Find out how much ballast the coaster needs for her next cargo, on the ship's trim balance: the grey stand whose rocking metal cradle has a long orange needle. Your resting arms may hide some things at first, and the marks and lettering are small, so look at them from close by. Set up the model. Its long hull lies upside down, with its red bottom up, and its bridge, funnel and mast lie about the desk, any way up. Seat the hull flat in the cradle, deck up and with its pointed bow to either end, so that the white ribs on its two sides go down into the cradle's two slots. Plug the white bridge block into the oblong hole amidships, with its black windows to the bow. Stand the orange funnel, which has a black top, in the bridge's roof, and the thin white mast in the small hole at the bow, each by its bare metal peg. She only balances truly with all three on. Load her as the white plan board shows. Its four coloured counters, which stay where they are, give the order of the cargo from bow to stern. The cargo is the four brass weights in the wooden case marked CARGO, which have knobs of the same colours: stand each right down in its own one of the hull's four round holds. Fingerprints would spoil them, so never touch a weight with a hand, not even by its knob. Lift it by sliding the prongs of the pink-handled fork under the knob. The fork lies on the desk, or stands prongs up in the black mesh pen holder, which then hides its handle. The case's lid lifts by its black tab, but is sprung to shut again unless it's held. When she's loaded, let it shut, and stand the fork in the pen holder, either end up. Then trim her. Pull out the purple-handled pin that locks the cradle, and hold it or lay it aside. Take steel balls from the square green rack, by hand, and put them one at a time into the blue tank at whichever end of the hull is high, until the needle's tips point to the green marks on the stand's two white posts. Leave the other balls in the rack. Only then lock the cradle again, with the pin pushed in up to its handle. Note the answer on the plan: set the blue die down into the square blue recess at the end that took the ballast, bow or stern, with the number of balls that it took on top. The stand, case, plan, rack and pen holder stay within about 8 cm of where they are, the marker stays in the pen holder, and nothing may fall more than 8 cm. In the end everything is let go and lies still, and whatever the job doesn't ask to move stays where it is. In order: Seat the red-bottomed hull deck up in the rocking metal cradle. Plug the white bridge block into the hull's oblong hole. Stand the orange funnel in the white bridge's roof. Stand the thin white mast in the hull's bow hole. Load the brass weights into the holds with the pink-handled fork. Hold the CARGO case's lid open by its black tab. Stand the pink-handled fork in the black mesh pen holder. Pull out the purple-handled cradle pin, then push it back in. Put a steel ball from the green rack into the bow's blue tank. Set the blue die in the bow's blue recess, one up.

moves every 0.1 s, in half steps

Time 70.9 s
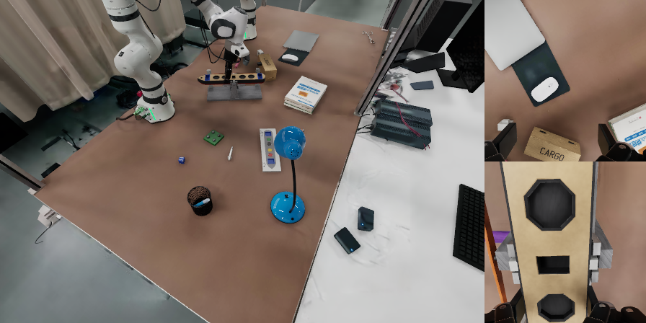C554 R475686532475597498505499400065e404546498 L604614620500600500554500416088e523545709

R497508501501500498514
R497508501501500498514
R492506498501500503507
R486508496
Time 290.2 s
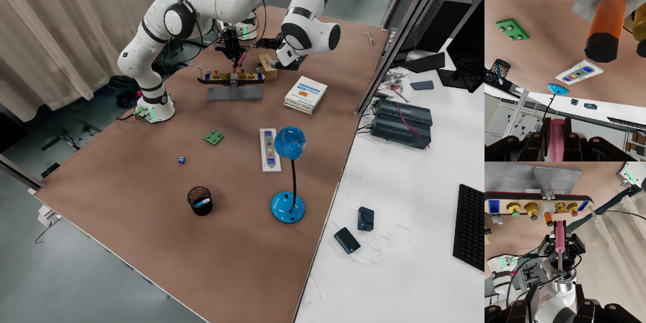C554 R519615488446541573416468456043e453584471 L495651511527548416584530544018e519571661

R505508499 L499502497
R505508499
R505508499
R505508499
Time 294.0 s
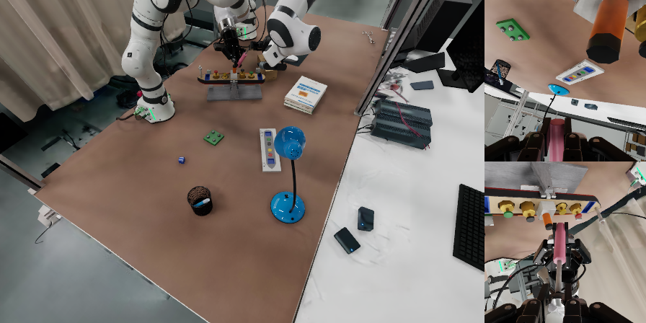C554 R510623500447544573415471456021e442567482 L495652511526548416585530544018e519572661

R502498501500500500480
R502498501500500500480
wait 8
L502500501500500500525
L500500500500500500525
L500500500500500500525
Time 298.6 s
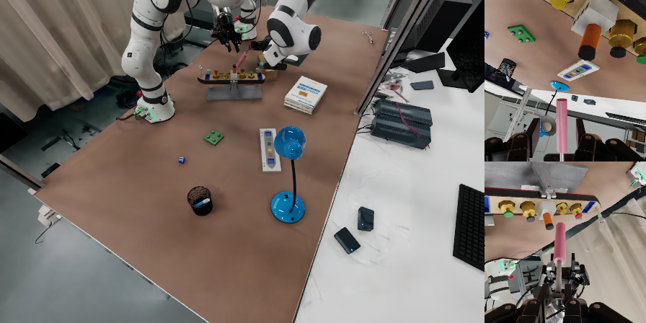C554 R510623500447544573415471456021e442567482 L490642528527547416585530544043e515558675

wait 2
L499504497
L499504497
L499502495
L499502495
L499502495
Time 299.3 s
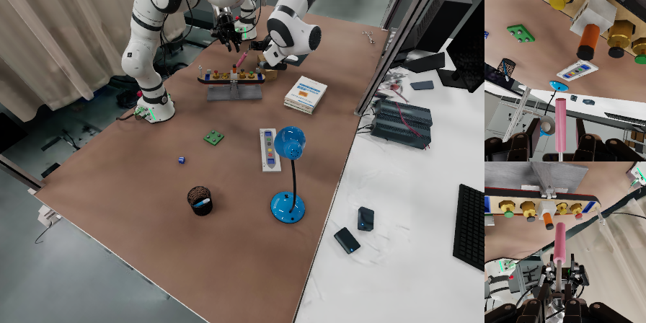C554 R510623500448544573415471456021e442567482 L490642528527547416584530544043e515558676

L499502495
L499502495
R493500484 L499502495
R487500467499500497490 L499502495
R473500433497496493490 L499502495
R460498404496494488490 L499502495
R442496367494488483490 L499502495
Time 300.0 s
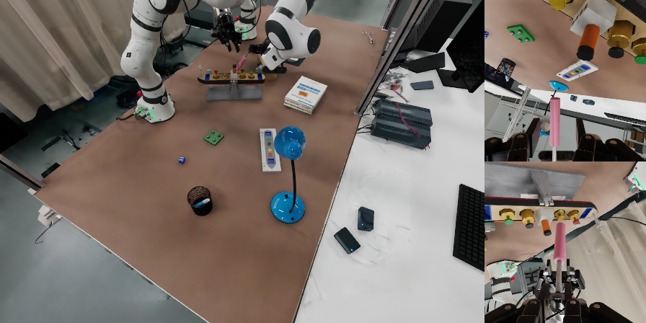C554 R509624494449545573414472457021e442567480 L490642528527547416584530544043e515558676

R429492346493484477490 L499502495
R420486334490480473490 L499502495
R417484331490478471490 L499502495
R418484333489476468490 L499502495
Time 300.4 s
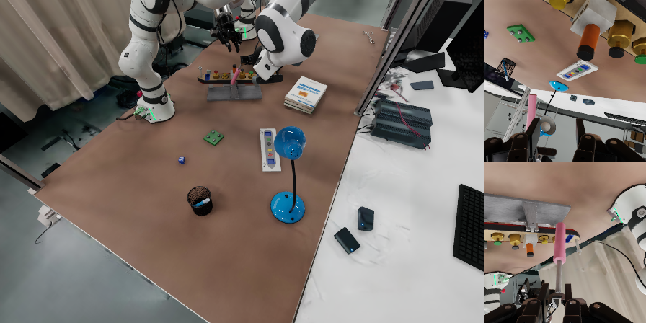C554 R501624470451554568414480454021e438565474 L490642528527547416584530544043e515558676

R419484335489474468490 L498502496
R420488334488472470490 L498502496
R423494333486472468490
R426500330484470467490
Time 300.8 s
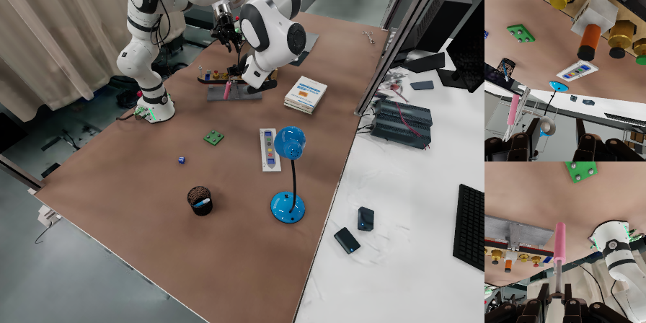C554 R488622442454565560417490446021e434563469 L490642528527547416584531544043e515558675

R429502330484470467490
R429504330484468467490
R429506327483466469490
R429508327482464471490
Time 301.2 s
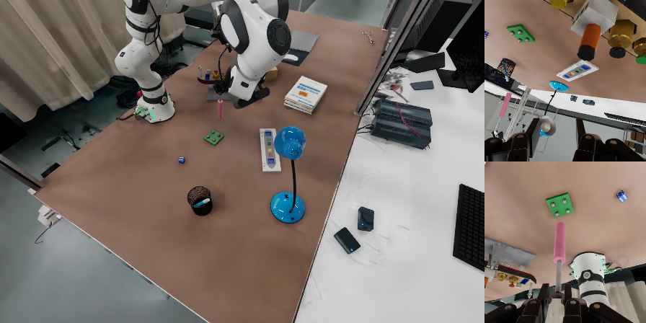C554 R479623417458576549423498437021e430563464 L490642528527547416584530544043e515558675

R427510326484464472490
R429514327483464474490
R427520326482464475490
R428528324482464480490
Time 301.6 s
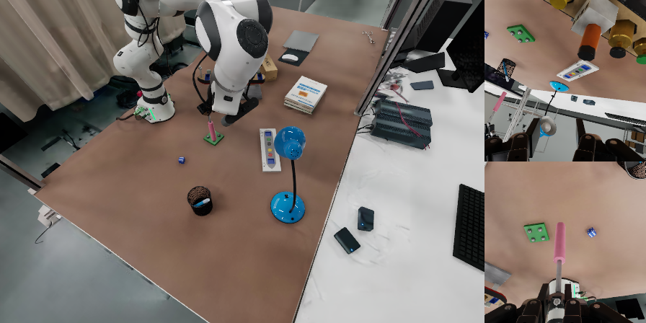C554 R471625395464584539430503429021e427563459 L490642528527547416585530544043e515558675

R428534324482462483490
R431542331483464485490
R433548335484466488490
R440550348486468492490
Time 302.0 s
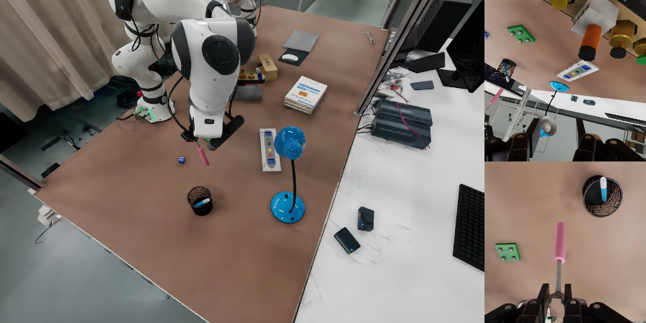C554 R460632369470591528440504420021e425566452 L490642528527547416585530544043e515558675

R444550360487470495490
R452546381489474498490
R462542396489476498490
R472532418491480499490
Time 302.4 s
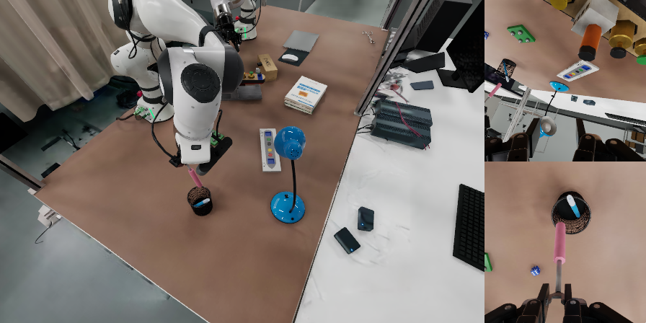C554 R453640353470593522446502416021e426570446 L490642528527547416585530544043e515558675

R480526432494482499490
R486516450496484500490
R490510459497486498490
R495504469497488498490
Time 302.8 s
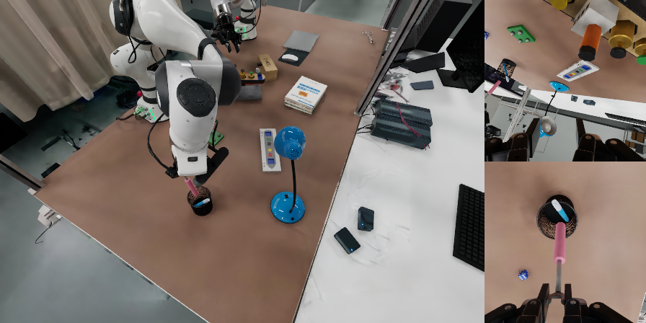C554 R451644348469593520448501414021e426573443 L490642528527547416585530544043e515558675

R498500476497488498490
R500496481497488498490
R500496484497488498490
R500496484497490498490
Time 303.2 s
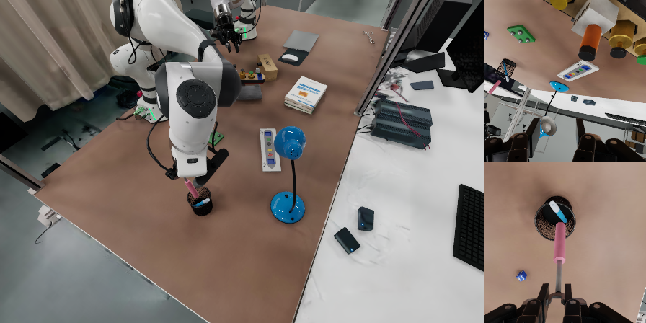C554 R451644347469593519449501414021e426574442 L490642528527547416585530544043e515558675

R499496486498490499490
R499496486498490499490
R499496486498490499490e492498498
R498496487498490499490e492496498
R496496488498490499490
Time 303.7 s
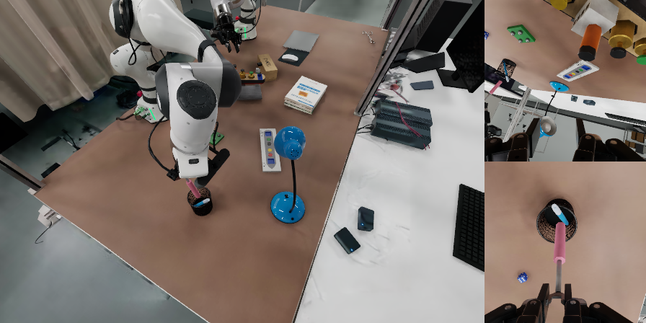C554 R452644346471594520449502414021e426574441 L490642528527547416585530544043e515558675

R491492488497490501490
R491492488496490502490
R491490488496490502490
R491490488496490502490
R491490488496490502490
R491490488496490502490
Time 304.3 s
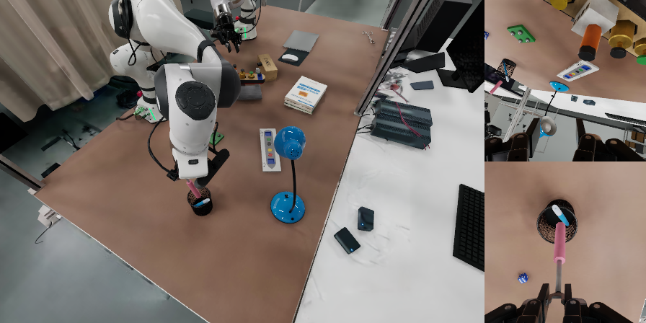C554 R452645346471594520449502414021e426575441 L490642528527547416585530544043e515558675

R496492502496490502490
R505494519496492502490
R512496538497494501490
R517498554
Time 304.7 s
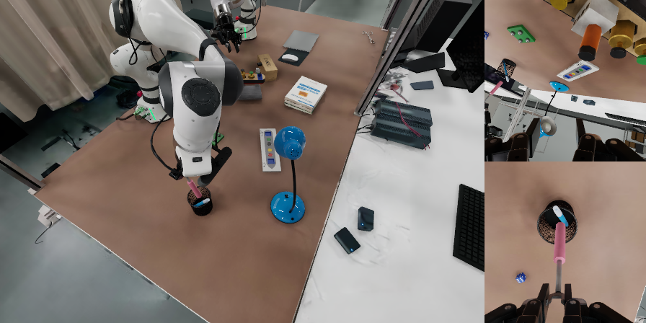C554 R453644347469594518452501412021e426574442 L490642528527547416585530544043e515558675

R512512549
R504524540
R495540527
R489552519
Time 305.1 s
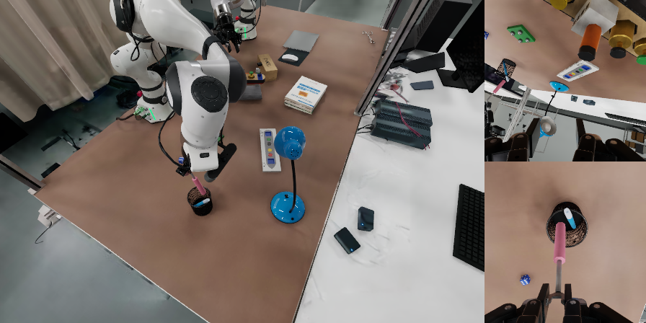C554 R456647351470594517453501412021e426571446 L490642528527547416585530544043e515558675

R488560516
R489564514
R492566514
R495568513
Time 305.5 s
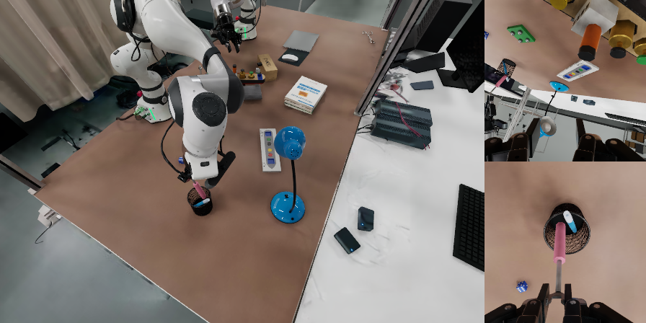C554 R455657351470594518453501412021e427571446 L490642528527547416585530544043e515558675

R495570513
R496572511
R497570510
R497566510
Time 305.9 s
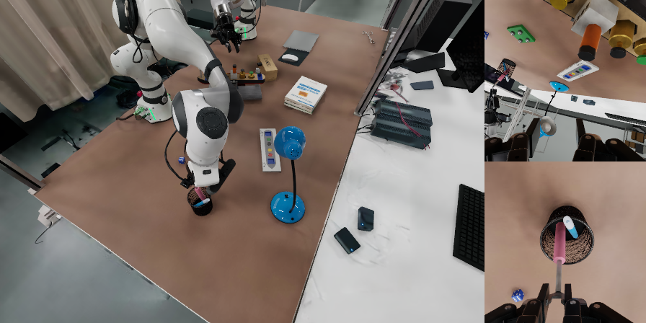C554 R454666352469594517453501412021e428572445 L490642528527547416585530544043e515558675

R499554509
R499544509
R501536510
R501530510
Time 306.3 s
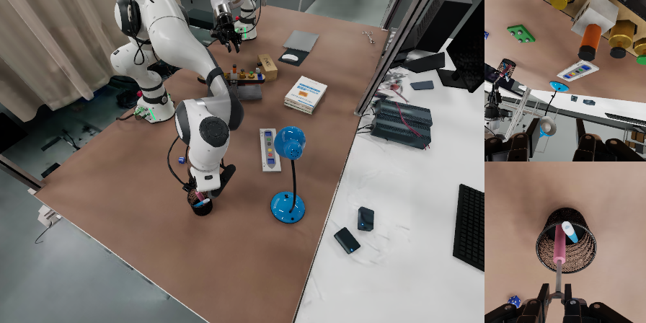C554 R454672352468593517454500411021e429574445 L490642528527547416585530544043e515558675

R501522510
R501516510
R502512508
R502508508
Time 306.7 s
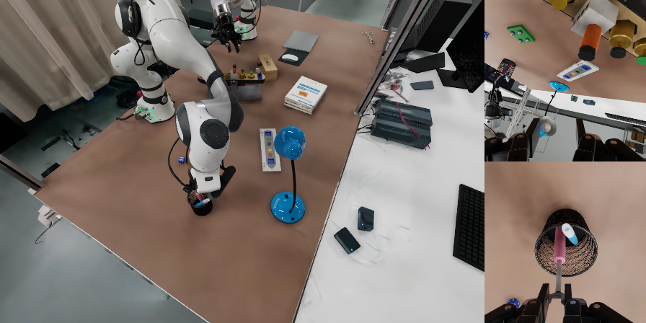C554 R454674352468593517454500411021e429574445 L490642528527547416585530544043e515558675

R502506508
R502504508
R502504508
R502504508
R500504507
R500504507
R500502507
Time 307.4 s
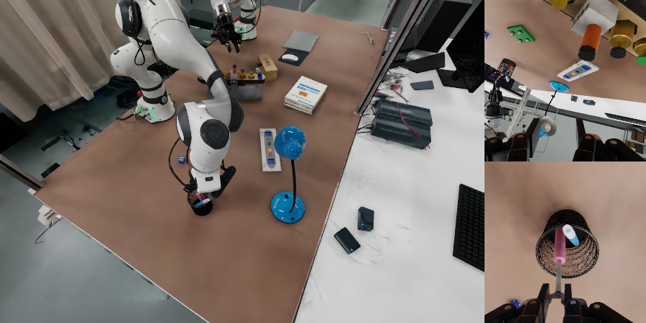C554 R454675352469593517453500412021e429574445 L490642528527547416585530544043e515558675

R499502506
R499502506
R499502506
R500502504
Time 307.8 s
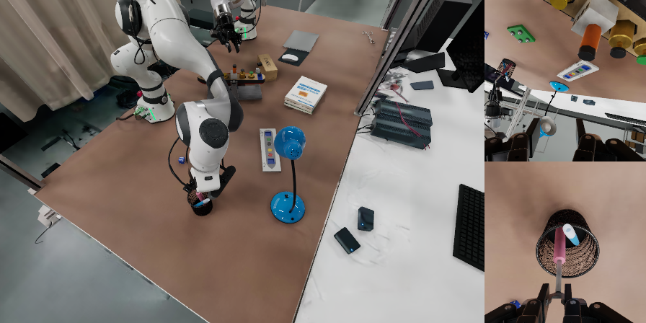C554 R454675352469594516452500412021e429573445 L490642528527547416585530544043e515558675

R500502504
R500502504
hold
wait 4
R501502503502500501514
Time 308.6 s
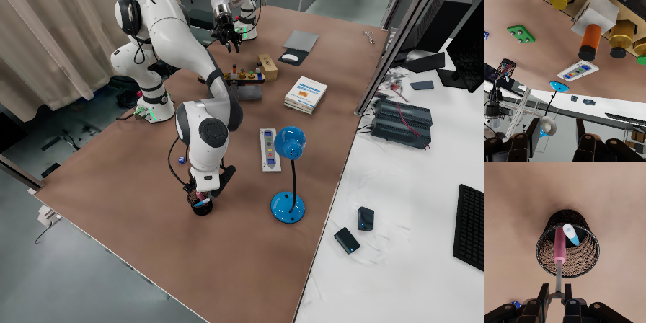C554 R454675352470594516452500412021e429573446 L490642528527547416585530544043e515558675

R501502503502500501512
R501500503502500501512
R498498499502498501505
R499494495
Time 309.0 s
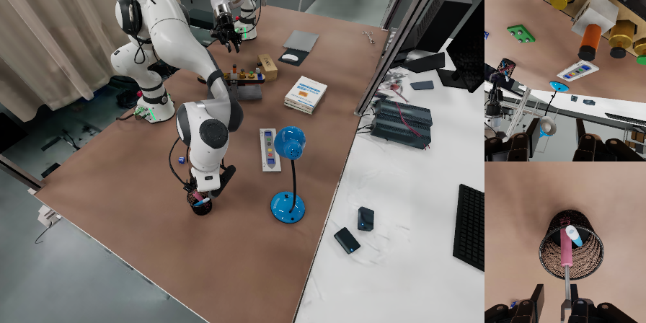C554 R454676354470594517452501412033e429573446 L490642528527547416585530544043e515558675

R498492492
R498492492
R498492492
R498492492
R500492493
R500492493
R498492492
R498492492
R500492493
R500492493
R500492493
R500492493
R500492493
R498492492
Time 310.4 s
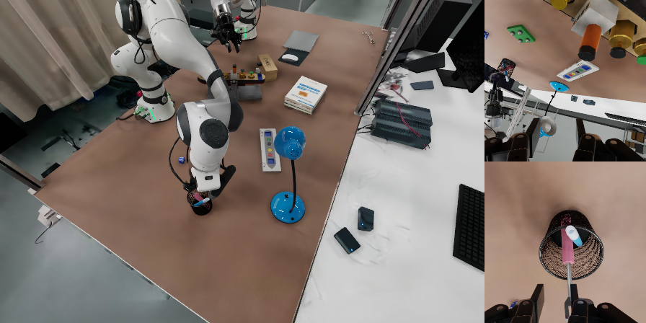C554 R455675354470594517452501412033e429573446 L490642528527547416585530544043e515558675

R498494492
R496496495
R495498497
R495498497
R495498497
R495498497
R495498497
R495498497
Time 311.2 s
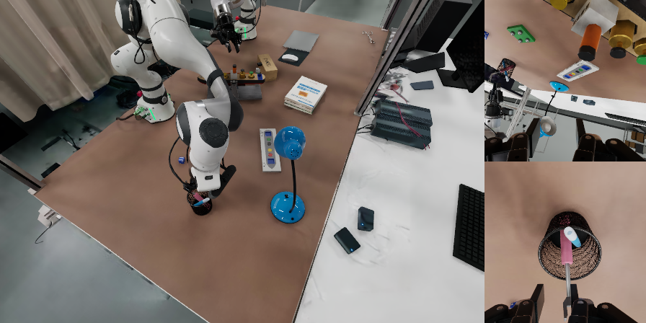C554 R455675353470594517452500412033e429573446 L490642528527547416585530544043e515558675

R497498498
R496500500
hold
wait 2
R504482498 L499502513499494513495
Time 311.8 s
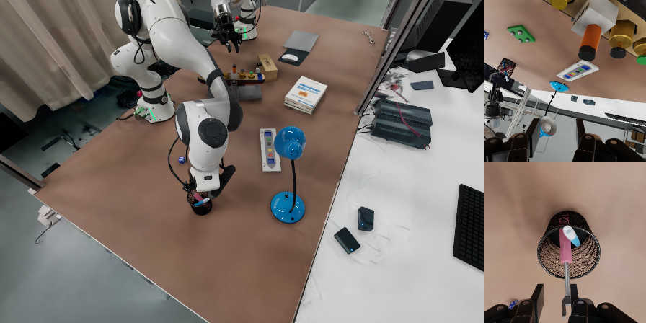C554 R454674353470594517453501412033e429573445 L490642528527547416585530544043e515558675

R510462494 L499502525497488528495
R519438488 L496508542493476551500
R521422485 L496510558492466568500
R522420483 L500514570492458579500
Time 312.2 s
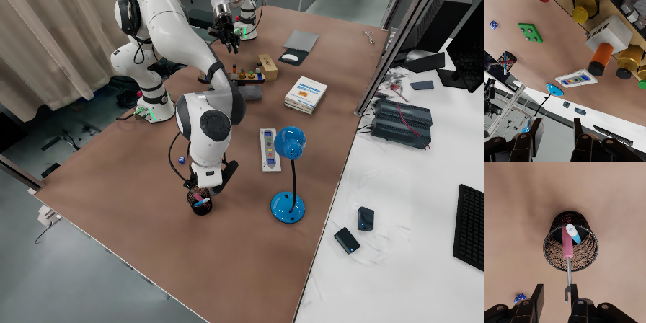C554 R457666352470594518453502412033e429573445 L488644530525551418569550552038e515558676

R519422483 L501514577491456585500
R514442485 L502516578491452585500
R511458486 L504520579493450586500
R507480488 L502524578494448585500
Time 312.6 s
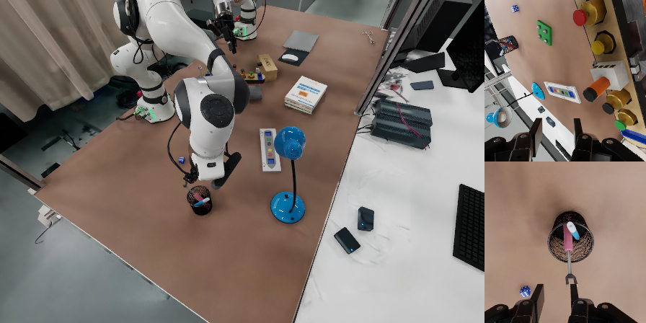C554 R459656351470594518453502412033e428573445 L488647537521557420535572560038e516555680

R503494490 L501528577495446586500
R502504492 L502532575496444584500
R501506494 L501534573496444584500
R501506494 L502536571497442582500
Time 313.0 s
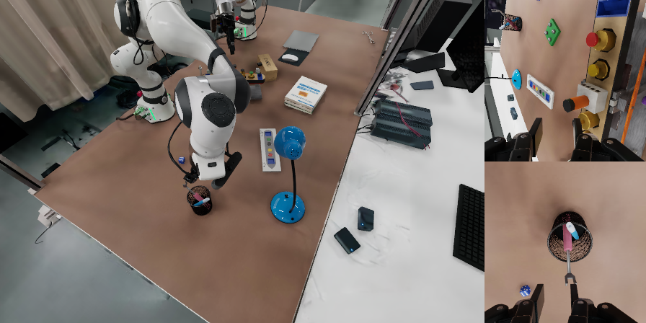C554 R460655351470594518453501412033e429574444 L487652545516563424480577560038e516554683

R501504494 L500538570499442581500
R500502496 L501542568501442577500
R500500496 L501546566502442575500
L500550563501442573500
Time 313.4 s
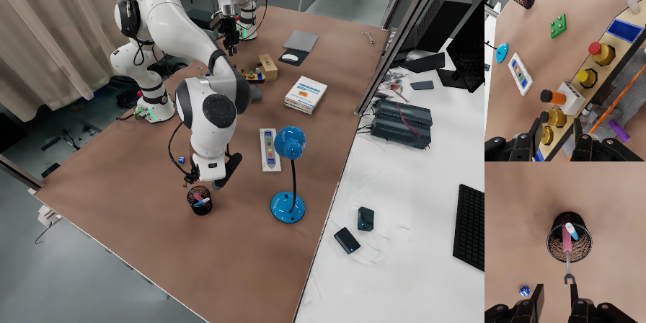C554 R460656350470594518453501412033e429574444 L487659551512568428438562548038e517553684

L499552560502444571500
L497558556504446568500
L496562554503448565500
L495572548504450563500
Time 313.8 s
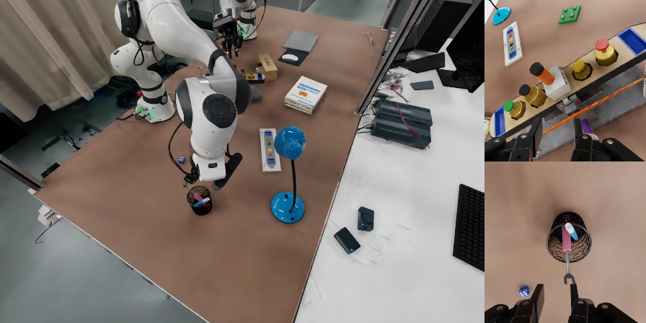C554 R460656350470594517453501412033e429575444 L487666557509572431411537528038e519554683

L492582544505450561500
L490590536507456555500
L490594532507460551500
L490588524505468543500
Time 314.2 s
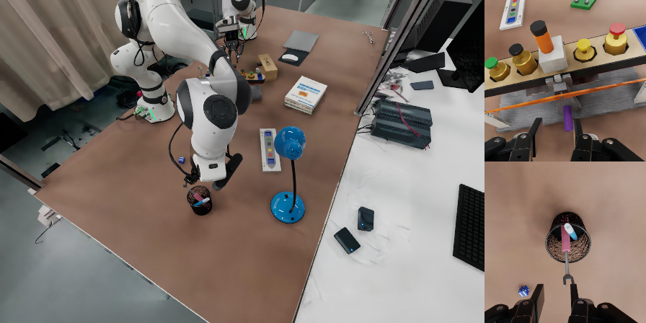C554 R460656350469594517453501412033e429575443 L487677561506575434402516510038e521556679

L491580518503472534500
L491560507502480524500
L491542499500484519500
L491522495499490513500
